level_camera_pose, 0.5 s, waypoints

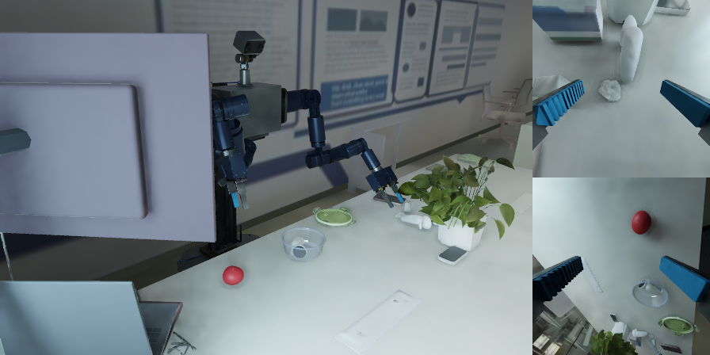R -82 511 1151, 24 93 -28, -35 35 87, 92. L 581 709 1621, 46 74 -49, -70 -4 -71, 91. Base. Camera 783, 0 34 94, 100 0 0
R479628538524593472465535587092 L645677655546574451430496429091 B500500500

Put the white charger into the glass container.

R479628538524593472466535587092 L662671674558569457440500420092 B500500502
